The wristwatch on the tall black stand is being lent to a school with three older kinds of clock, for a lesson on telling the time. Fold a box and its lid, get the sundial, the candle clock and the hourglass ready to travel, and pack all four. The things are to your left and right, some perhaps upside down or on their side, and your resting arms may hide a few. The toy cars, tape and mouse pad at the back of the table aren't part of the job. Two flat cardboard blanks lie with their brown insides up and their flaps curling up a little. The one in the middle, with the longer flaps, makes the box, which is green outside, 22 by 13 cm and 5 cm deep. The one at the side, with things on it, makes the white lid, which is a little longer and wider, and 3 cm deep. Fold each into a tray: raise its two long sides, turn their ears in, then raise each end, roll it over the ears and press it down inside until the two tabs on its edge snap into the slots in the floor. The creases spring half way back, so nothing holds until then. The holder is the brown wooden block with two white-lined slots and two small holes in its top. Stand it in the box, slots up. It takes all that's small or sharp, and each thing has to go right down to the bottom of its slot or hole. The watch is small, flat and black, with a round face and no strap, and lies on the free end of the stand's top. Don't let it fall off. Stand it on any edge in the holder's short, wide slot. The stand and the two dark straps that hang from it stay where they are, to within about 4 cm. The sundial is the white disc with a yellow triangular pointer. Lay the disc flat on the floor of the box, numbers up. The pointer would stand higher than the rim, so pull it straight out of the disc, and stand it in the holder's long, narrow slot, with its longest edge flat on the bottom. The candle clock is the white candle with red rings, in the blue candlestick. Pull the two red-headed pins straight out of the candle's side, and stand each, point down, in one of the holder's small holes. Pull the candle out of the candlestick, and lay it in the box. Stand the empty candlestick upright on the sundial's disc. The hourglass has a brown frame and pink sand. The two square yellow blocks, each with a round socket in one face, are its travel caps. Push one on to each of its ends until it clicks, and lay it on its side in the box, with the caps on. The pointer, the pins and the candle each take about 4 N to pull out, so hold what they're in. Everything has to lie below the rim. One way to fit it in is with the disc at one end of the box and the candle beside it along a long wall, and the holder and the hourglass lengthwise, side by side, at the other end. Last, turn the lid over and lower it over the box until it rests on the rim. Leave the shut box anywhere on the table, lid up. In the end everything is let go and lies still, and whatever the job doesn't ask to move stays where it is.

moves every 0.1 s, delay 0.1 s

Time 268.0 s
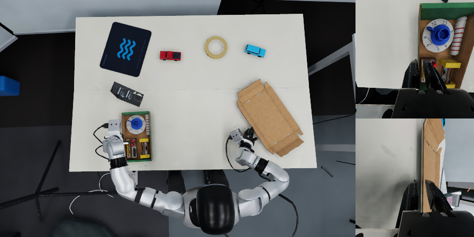C584 R588804269539552576547418532018e600756213 L432788260499596526600499504011e449732213

R507501506
R507501506
R508501506
R506500504
R503499503
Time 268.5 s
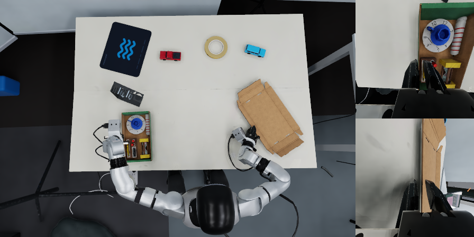C584 R591805270539552576547418532018e601755213 L432788260499596526600499504011e449732212

R502499501
R501499501
hold
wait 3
R501500501500500500483 L500500500500500500540
R501500501500500500483 L500500500500500500540
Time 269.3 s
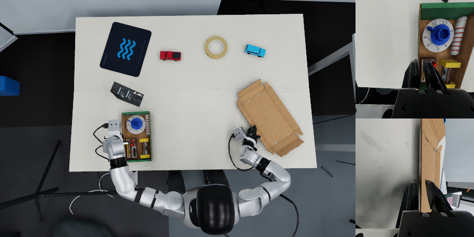C584 R592805271539552576547418532012e601754213 L432788260499597526600499504018e449732212

R500500500500500500495 L500500500500500500540
L500500500500500500535
L500500500500500500523
L500500500500500500509
hold
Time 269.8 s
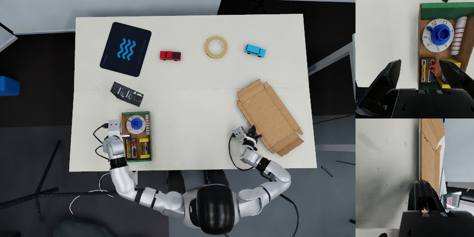C584 R592805271539551577547417532002e601754213 L432788260499597526600499504079e449732212

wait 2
R494500495497495504499 L514499497501507499500
R489500491495490507499 L529499493503513498500
R486500490495488508499 L535498495504515498500
R483500490494487509499 L543498499505517496500
R482500490493486509499 L545497499505518496500
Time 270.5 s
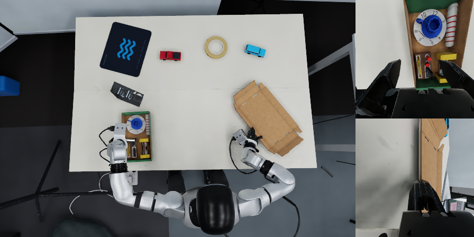C584 R589805269528557577548422540002e603750211 L439788256503596526600499492080e447730207

R484500490493488508499 L539498497505516496500
R484500490493487508499 L541499497505516496500
R484500490492486508499 L542500496505517497500
R486500491493487507499 L539499497504516497500
R485500491492487507499 L539500496505516497500
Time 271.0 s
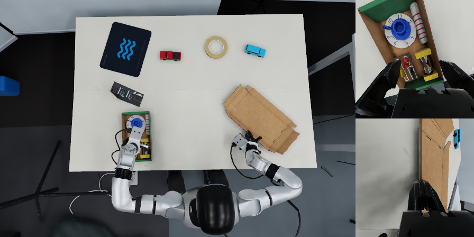C584 R583804264506567574548433557002e606742208 L455789252514595529594496467080e446727201

R485500491491486507499 L540501494505516497500
R487500492492488506499 L537501494504515497500
R486500493492487506499 L538502494503515496500
R487499492491487506499 L539503493503516497500
R489499494491488505499 L537503493503515497500
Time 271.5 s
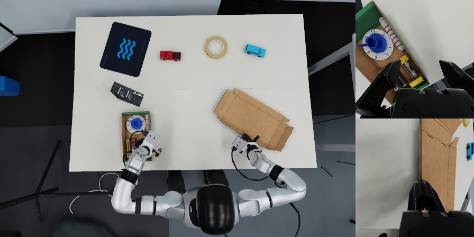C584 R577804261486576564541446573002e607737207 L471789249523593529584496446080e446727201

R489499494491488505499 L538504492503515497500
R489499494490487505499 L540505492504516497500
R490499495491488504499 L538505492503515497500
R489499495491487503499 L537505492503516497500
R489499495491486503499 L538505491503516497500
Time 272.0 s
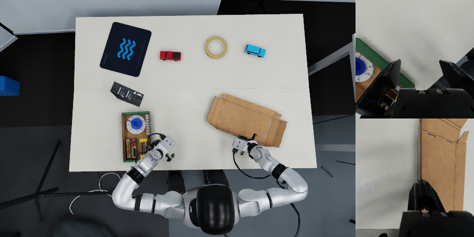C584 R572804258470582548530460587002e607734207 L487791245534590526569495428080e446731204

R490500496491488503499 L534506492503515498500e503523514
R491500497491488502499 L534506491503515499500e505526516
R489499497490487502499 L535506492504516499500
R490499497491488502499 L532504494505515499500
R491499498490488501499 L532507492504515499500
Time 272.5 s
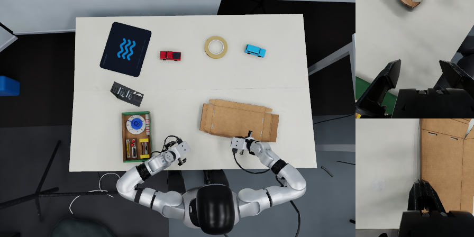C584 R566803256459586529514474596002e606736210 L503794241543588521550496413080e449741212

R490500498490487501499 L535509490503516498500
R491500499491488501499 L534509490503515498500
R490500498490487500499 L519506494502509500500
R487500497488484499499 L507502497501504500500
R484500497490480498499 L502500499
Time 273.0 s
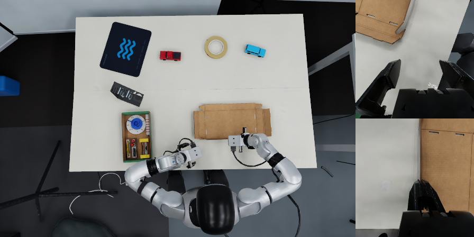C584 R561803254454588507494490599002e604739216 L515797238548586516533499406080e454748219

R484500497494479498499 L503500499
R483500497497478499499 L503500498
R482500498499477499499 L503499498
R481500498500477500499 L503499499
R479501493498477501499 L503499501
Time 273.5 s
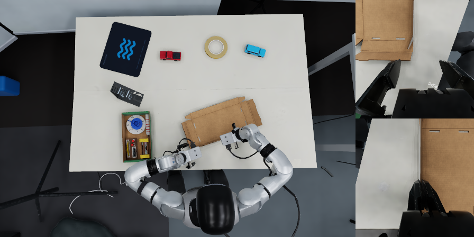C584 R553803254457589487464496593002e598743225 L515798238548587515532498405080e454748219

R484500495498482500499e486511511 L502499501
R490500502500488499499e489508508
R491499502501490500499
R493499502501491500499
R493499501500491500499
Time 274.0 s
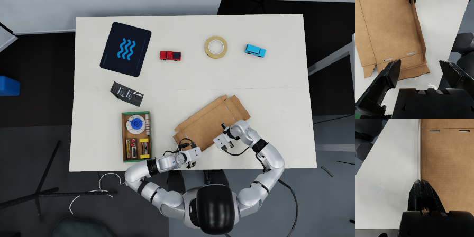C584 R546803252461589475443498582002e592747230 L515797238549586515532499405080e454748219

R492499502500491500499
R493499502500493500499
R496499502501496500499
R498499501
hold
